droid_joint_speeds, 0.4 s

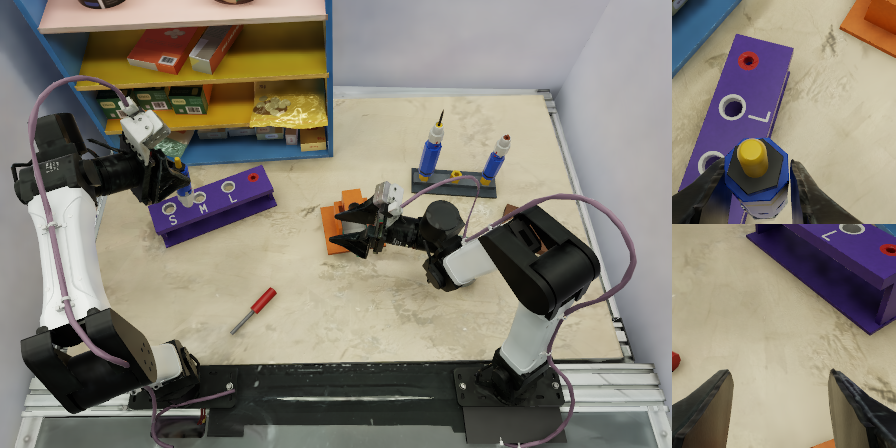R joints 32 104 30 78 -46 1, 276 14 143, 21 98 5, 98 -21 3, 45. L joints 21 75 74 -54 58 52, 316 291 269, 60 -67 -43, -75 -66 -2, 26. Camera -165 22 949, 49 0 -87, -1 -100 0

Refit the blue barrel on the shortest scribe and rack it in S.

[0.00, 0.00, 0.00, 0.00, 0.00, 0.00, 0.48, 0.34, -0.24, -0.35, 0.36, -0.01, -0.27, 1.00]
